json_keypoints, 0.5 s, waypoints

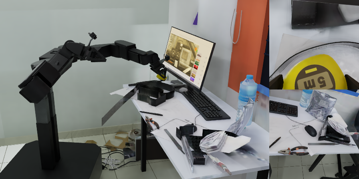R 348 -289 362, 94 2 -35, 14 -94 31, 99. L 629 250 121, 37 34 -86, 55 -83 -9, 71. Camera 660 -1700 725, -10 93 -34, 99 11 0
{"right": {"points": [236.0, -291.9, 403.9, 339.9, -233.1, 343.0, 356.7, -345.0, 380.1]}, "left": {"points": [584.2, 209.0, 225.1, 654.1, 211.8, 117.5, 604.2, 287.3, 125.4]}}

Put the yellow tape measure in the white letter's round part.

{"left": {"points": [584.5, 209.6, 200.8, 643.6, 230.0, 95.3, 616.1, 271.4, 99.8]}}
